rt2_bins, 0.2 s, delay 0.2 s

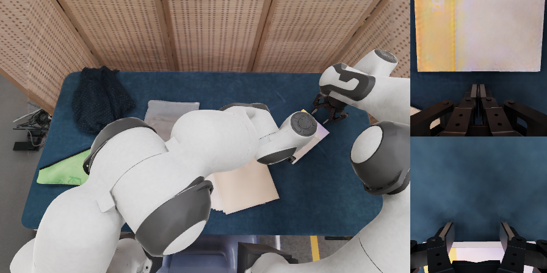R 608 -461 21, -12 11 -99, -72 -70 0, 52. L 427 -271 28, 8 -9 -99, -72 -70 1, 2. Camera 154 -17 858, 36 4 -93, 9 -100 -1

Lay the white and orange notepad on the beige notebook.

0 128 128 128 128 128 128 99 128 128 128 128 128 128 255
